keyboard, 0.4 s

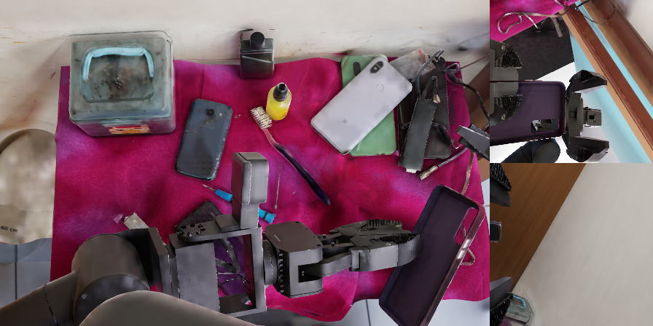R 232 615 179, -85 -25 46, 2 86 50, 82. L 183 707 80, 96 21 18, 27 -84 -47, 2. Camera 912, 0 97 23, 100 0 0

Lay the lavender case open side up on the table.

L> d10 f79 s34 i16 e20 j22 x2
